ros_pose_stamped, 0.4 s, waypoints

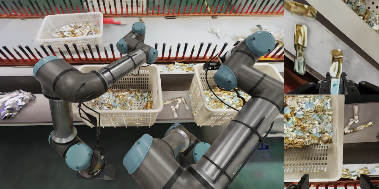R 366 -371 421, 47 -3 -88, 4 100 -1, 88. L 625 38 212, 10 9 -99, -64 77 0, 20. Camera -152 -1 977, 56 0 -83, -1 -100 0
right_pose: {position: {x: 0.3664, y: -0.3705, z: 0.4213}, orientation: {x: 0.018, y: 0.970, z: -0.010, w: 0.242}}
right_gripper: {position: 0.0876}
left_pose: {position: {x: 0.6249, y: 0.0380, z: 0.2117}, orientation: {x: -0.341, y: 0.937, z: 0.025, w: 0.064}}
left_gripper: {position: 0.0198}

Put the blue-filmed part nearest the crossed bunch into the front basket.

left_pose: {position: {x: 0.6218, y: 0.0464, z: 0.2388}, orientation: {x: -0.361, y: 0.930, z: 0.020, w: 0.060}}
left_gripper: {position: 0.0000}
